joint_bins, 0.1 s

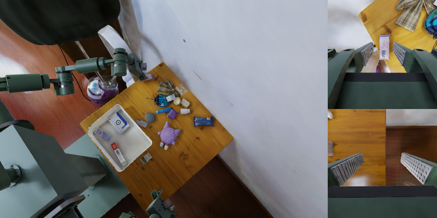R joints 122 -87 72 135 16 -147 -150, 313 -424 97, 30 1 -95, 1 -100 -1, 85. L joints -146 -105 126 -50 -15 88 -7, 664 203 73, 29 -5 -96, -49 -87 -10, 50. Camera 391 -299 1239, 18 21 -96, 77 -64 0

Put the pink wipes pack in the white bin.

128 128 128 128 128 128 128 255 130 127 129 133 129 121 128 155
